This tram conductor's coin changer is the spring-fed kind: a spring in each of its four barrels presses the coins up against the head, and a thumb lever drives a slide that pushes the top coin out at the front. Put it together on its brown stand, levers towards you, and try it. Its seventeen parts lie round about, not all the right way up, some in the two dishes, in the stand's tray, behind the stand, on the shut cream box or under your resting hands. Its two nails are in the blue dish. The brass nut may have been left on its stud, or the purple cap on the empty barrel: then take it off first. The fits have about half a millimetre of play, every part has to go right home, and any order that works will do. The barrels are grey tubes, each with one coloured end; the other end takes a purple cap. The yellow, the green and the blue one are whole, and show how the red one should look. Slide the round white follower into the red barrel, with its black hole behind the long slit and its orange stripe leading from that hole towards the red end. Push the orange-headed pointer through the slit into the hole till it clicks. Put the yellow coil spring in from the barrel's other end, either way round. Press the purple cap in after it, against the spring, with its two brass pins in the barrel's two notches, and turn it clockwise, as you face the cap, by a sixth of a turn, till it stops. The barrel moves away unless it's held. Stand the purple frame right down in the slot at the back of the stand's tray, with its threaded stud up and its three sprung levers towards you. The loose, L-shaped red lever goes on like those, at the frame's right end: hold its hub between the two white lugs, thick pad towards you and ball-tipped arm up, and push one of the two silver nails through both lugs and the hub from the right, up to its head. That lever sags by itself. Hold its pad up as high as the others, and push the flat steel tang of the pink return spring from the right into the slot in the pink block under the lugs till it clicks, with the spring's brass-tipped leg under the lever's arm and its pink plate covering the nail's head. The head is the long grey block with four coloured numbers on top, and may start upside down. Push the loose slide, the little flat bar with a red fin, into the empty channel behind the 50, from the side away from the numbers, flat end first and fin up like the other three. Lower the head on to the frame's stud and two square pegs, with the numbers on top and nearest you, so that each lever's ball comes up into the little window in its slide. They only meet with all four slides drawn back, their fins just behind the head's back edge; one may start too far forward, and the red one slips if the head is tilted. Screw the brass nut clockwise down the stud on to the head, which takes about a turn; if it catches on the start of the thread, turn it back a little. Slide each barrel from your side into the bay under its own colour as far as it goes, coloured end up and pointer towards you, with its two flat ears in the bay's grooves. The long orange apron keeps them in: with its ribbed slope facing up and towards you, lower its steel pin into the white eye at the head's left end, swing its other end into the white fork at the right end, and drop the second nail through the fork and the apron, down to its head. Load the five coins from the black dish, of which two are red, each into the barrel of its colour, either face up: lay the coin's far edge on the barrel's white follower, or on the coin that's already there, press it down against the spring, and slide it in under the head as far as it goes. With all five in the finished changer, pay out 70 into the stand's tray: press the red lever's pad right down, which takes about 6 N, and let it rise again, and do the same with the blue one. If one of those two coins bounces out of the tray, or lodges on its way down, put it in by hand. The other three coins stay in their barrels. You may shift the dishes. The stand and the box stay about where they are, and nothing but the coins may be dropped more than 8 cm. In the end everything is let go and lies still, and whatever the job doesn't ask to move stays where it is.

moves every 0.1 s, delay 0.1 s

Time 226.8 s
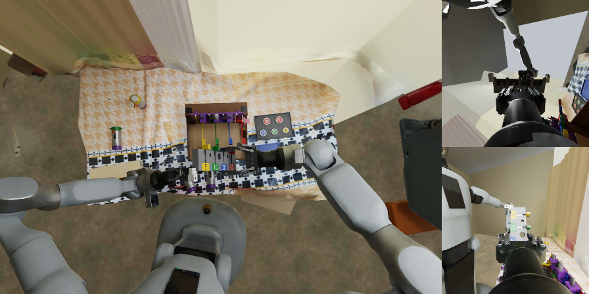C584 R495692262401515496496501600060e603636196 L485696255586455525548587493036e356664227

R499520532501501476490 L481522514471494498500e482505477
R499519533501500476490e483482523 L480523514470494498500e480503474
R499521534501500476490e480484524 L480520514470494497500
R497518535502500477490 L481519515470494497500
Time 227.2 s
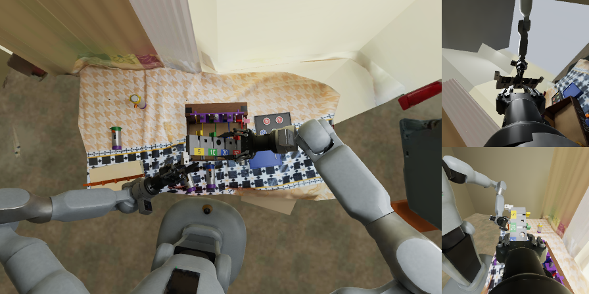C584 R494701274413549496496501600060e595626206 L476706262581469550553575461036e350664219

R498518534503500476490 L481520514470494498500
R500520534502500475490 L481520512470494498500
R500521534501501475490 L482518513471494497500
R500519533502501476490e461489529 L482518513471495497500e484484478
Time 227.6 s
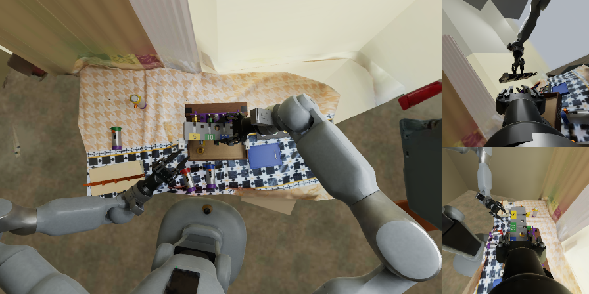C584 R493709288436576498496500600060e581619217 L467716269574493567561549438036e344658212

R501518531502500478490e461495527 L482518514471495497500e484483475
R498512524501500485490 L482516514472494497500
R499510517501500489490 L484516513473494497500
R504507509500501494490 L486511513478495498500
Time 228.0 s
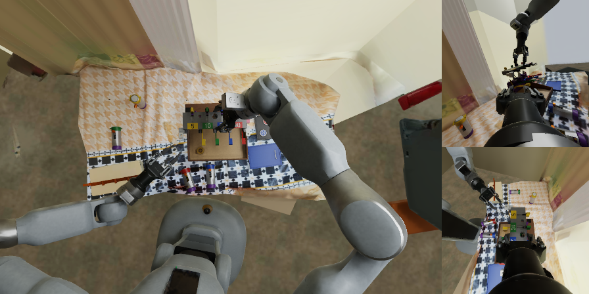C584 R492714297456590499495498600060e568616225 L458726275568521571569516429036e339651204

R504502504 L489508511483497498500
R504501502 L492506508488498498500
R504502501e504506500 L494504507492498499500
R504502501e504506500 L497502504496499500500
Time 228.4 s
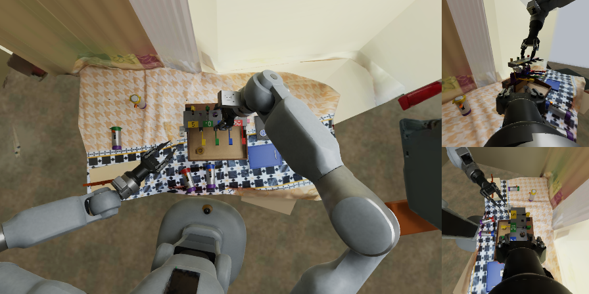C584 R492715298458591500495498600060e566616227 L454730278566533568572500430036e337647200

R502501501 L499499502
R502500501
R502501501
R502501501
R502501501
R502501501
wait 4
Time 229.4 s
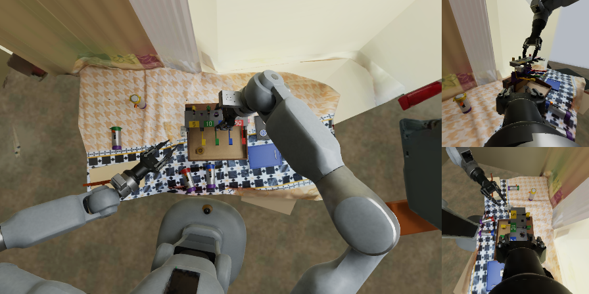C584 R493715298457590500496499600060e567617227 L454729278566534567572499430036e337647200

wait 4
R500502501
R500505501
R499506501
R499504500
R499502500e503505500
Re504504499
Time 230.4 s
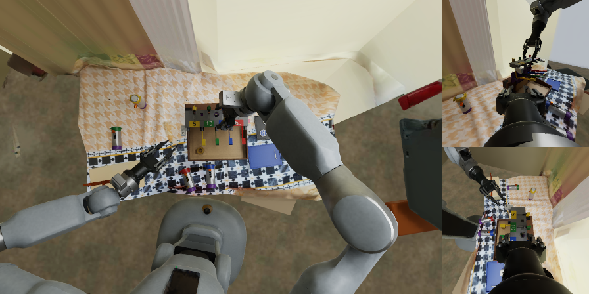C584 R493717299458591500496498600060e567618227 L454729278566534567572499430036e337647200

R498499499
hold
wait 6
R500500499501500501490
R500501498
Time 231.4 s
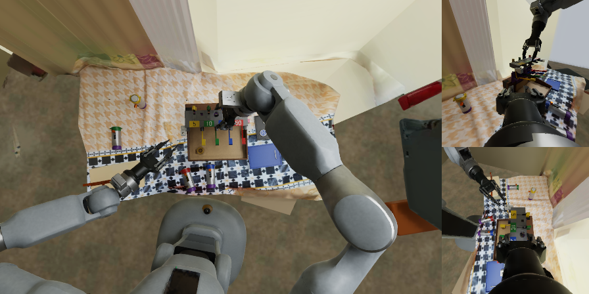C584 R493717299457590500496498600060e568619227 L454729278566534567572499430036e337647200

hold
hold
hold
hold
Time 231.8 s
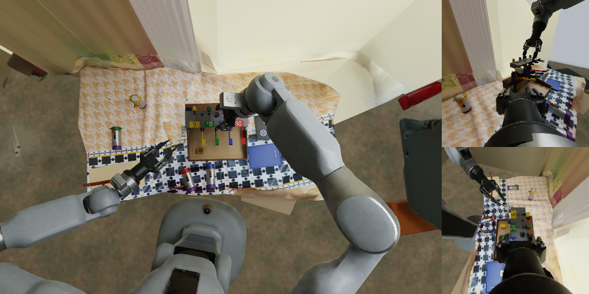C584 R493717298457590501496497600060e569619226 L454729278566534567572499430036e337647200

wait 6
R499501500
hold
R500502500
R500502500
R500502500
R500503500
R500504500e501508502
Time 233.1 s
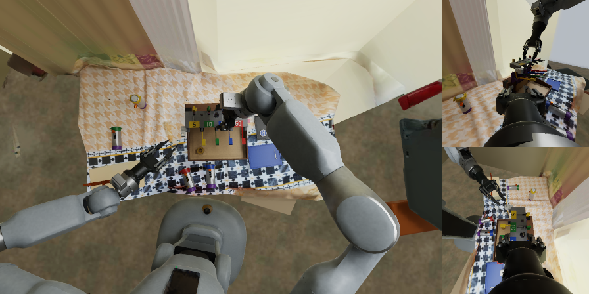C584 R493718298456590501496498600060e569620227 L454729278566534567572499430036e337647200

R500504500e501509502
R499502500
hold
hold
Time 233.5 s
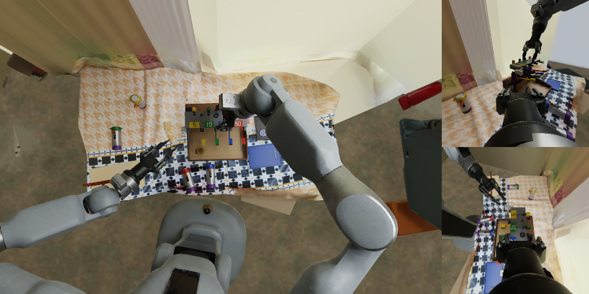C584 R493719298457590501496497600060e569622227 L454729278566534567572499430036e337647200

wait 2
R500501500
R500503500
R500504500
R500505501
R500505501
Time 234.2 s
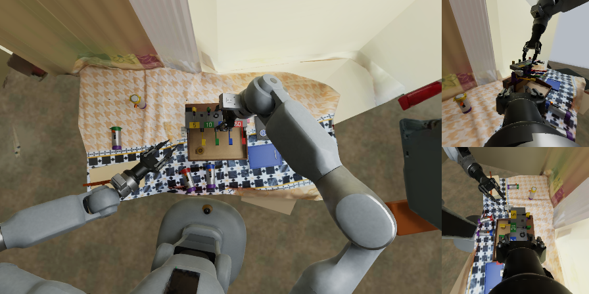C584 R493720298456590500496498600060e569622227 L454729278566534567572499430036e337647200

R500505500
R501503500
hold
hold
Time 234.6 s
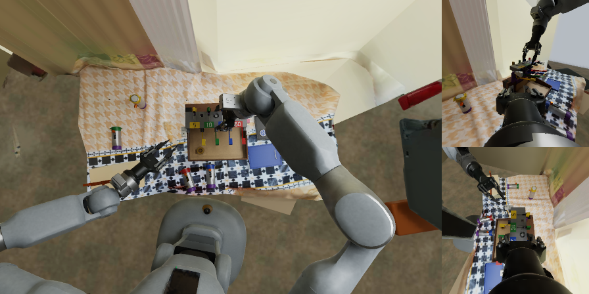C584 R493721298456590500496498600060e569623227 L454729278566534568572499430036e337647200

hold
R500503500
R500505500
R500506500
R500506500
R500504500
R500502500
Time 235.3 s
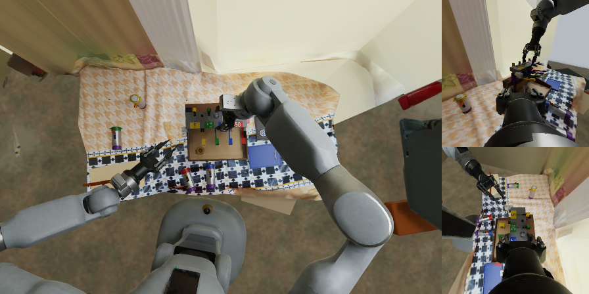C584 R493723298456590500496498600060e569624228 L454729278566534568572499430036e337647200

hold
hold
R500503500
R500505500
R500505500
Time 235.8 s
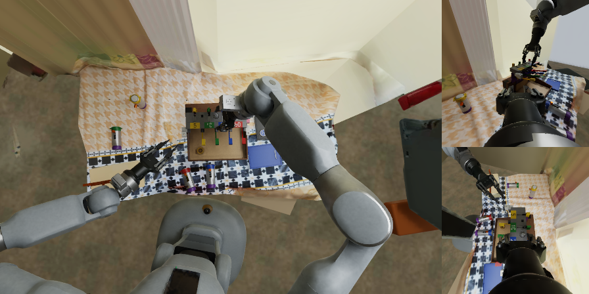C584 R493724298457590501496498600060e569624228 L454729278566534568572499430036e337647200

R500503500
hold
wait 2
R500502500
R500504500
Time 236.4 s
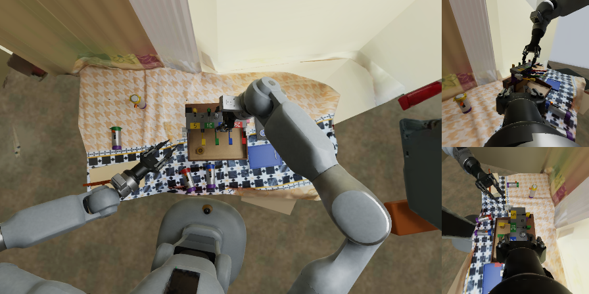C584 R493725298457590501496498600060e569625228 L454729278566534568572499430036e337647200

R500505500
R500505500
R500503500
R500503500
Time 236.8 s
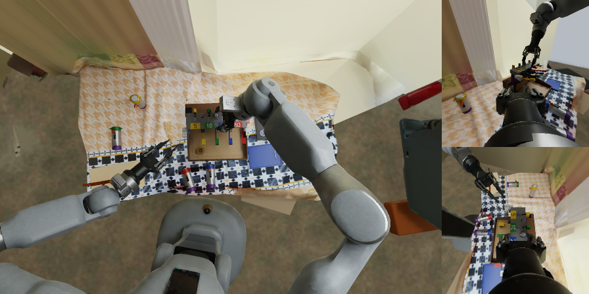C584 R493726299456590501496498600060e569625228 L454729278566534568572499430036e337647200

R500502500
R500502500
R500502500
R500502500
R500502500
R500502500
R500502499
R500502499
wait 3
R500498500
R500494500
R500491500499499501490
R500488500
R499487501
R499486501
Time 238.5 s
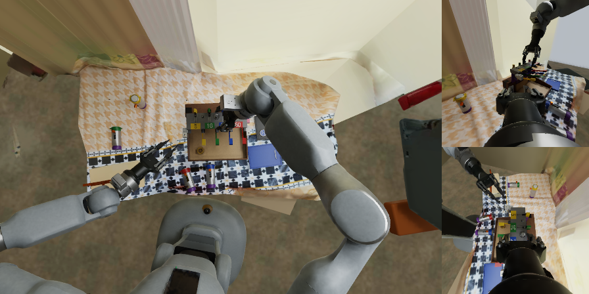C584 R493724298456590499495499600060e569625228 L454729278566534568572499430036e337647200

R499489501e505501497
R499494500e505503498
R498496500
R499497500
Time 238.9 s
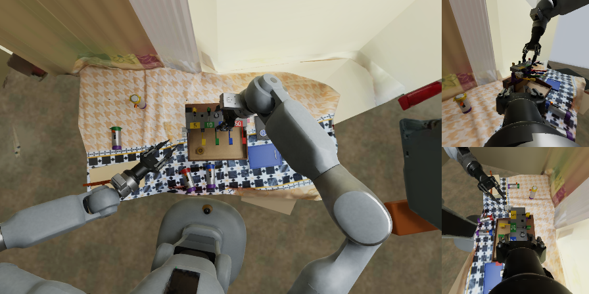C584 R493722298456590499495499600060e569625228 L454729278566534568572499430036e337647200

R499497500
R499497500
R499497500
R499497500
R500498500
R500498500
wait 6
R499500500
hold
hold
hold
hold
R500502500
R500504500
R500505500
R499507500
R499505500
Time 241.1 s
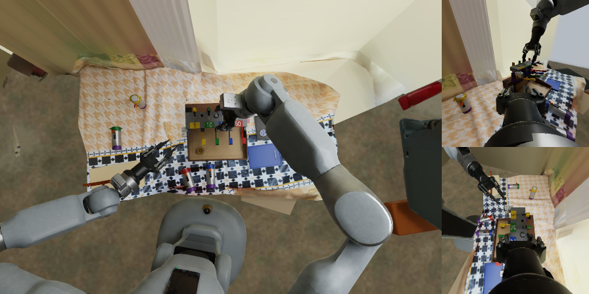C584 R493722299456590499495498600060e570625228 L454729278566534568572499430036e337647200

R500503500
R500502500
R500502499
R500502499
R500502500
R500502500
R500502499
R500502499
R500502500
R500502500
R500502499
R500502499
R500505500
R500507500
R500508500
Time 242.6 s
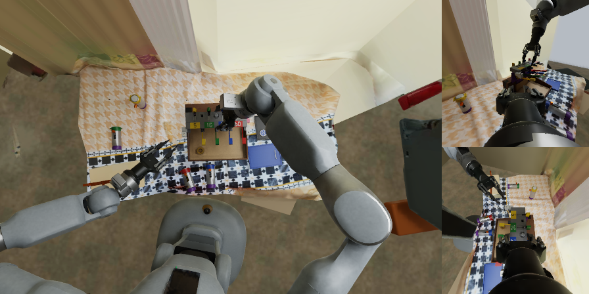C584 R493723299456590499495498600060e569626228 L454729278566534568572499430036e337647200

R500506500
R500504499
R500503499
R500503500
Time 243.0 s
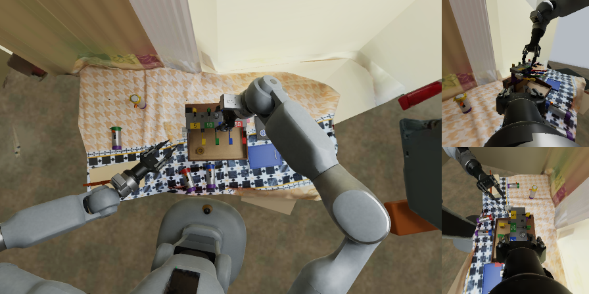C584 R493724299456590499495498600060e569627228 L454729278566534568572499430036e337647200

R500503500
R500503499
R500503499
R500503500
R500503500
R500503499
R500503499
R500503500
R500503500
R500505499
R500507499
R500508500
R500509500
R499506500
R499504499
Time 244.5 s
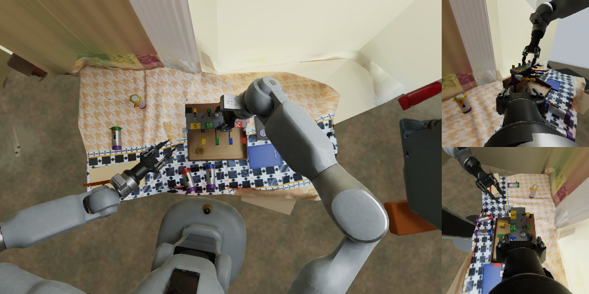C584 R493726299456590499495498600060e569627228 L454729278566534568572499430036e337647200

R500503499
R500503500
R500503500
R500503500
R499503499
R499503499
R500503500
R500503500
R499503500
R500503500
R500503499
R499499500
R500495500
R500492500
R499489500
R499489500
R499489500e505500497
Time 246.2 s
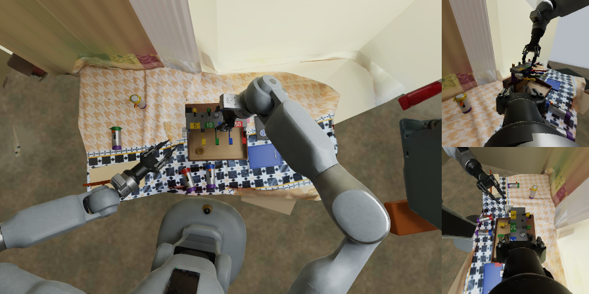C584 R493723299456590499495499600060e569626228 L454729278566534568572499430036e337647200

R499492500e505502498
R499497500
hold
hold
